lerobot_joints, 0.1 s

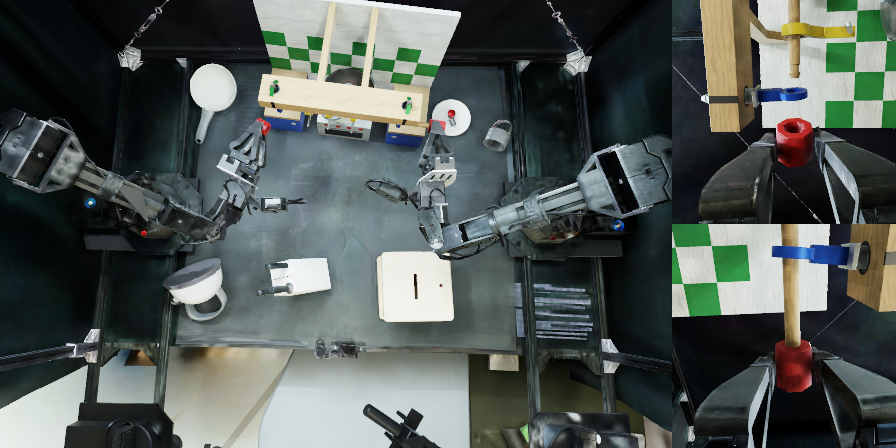R joints 17 2 32 -82 102 37, 121 -154 275, 100 6 1, -1 1 100, 24. L joints -22 -12 55 98 90 -44, 119 179 273, 89 -45 11, 10 -5 -99, 23. Camera -200 22 1029, 18 1 -98, 2 -100 -1
{"right_j1.pos": 16.8, "right_j2.pos": 2.5, "right_j3.pos": 32.3, "right_j4.pos": -82.3, "right_j5.pos": 101.7, "right_j6.pos": 36.6, "right_grip.pos": 37, "left_j1.pos": -22.3, "left_j2.pos": -11.7, "left_j3.pos": 55.4, "left_j4.pos": 97.9, "left_j5.pos": 90.2, "left_j6.pos": -43.6, "left_grip.pos": 36}

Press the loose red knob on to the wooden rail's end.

{"right_j1.pos": 16.5, "right_j2.pos": 2.6, "right_j3.pos": 31.8, "right_j4.pos": -82.6, "right_j5.pos": 101.0, "right_j6.pos": 36.5, "right_grip.pos": 0, "left_j1.pos": -22.0, "left_j2.pos": -11.7, "left_j3.pos": 55.7, "left_j4.pos": 98.2, "left_j5.pos": 90.2, "left_j6.pos": -43.9, "left_grip.pos": 0}
